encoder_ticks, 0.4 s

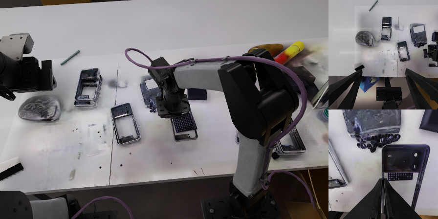R joints 28 105 67 -43 4 26, 321 -71 66, 17 2 -98, 2 -100 -1, 4. L joints 13 74 91 -80 6 11, 270 273 320, 47 0 -88, 1 -100 0, 90. Camera -120 1 702, 59 -7 -80, -12 -99 0
2366,3241,2812,1558,2095,2349,4,2191,2885,3082,1139,2113,2170,90

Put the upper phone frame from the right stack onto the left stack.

2523,3413,3054,1494,2113,2393,0,2191,2885,3082,1139,2113,2170,90
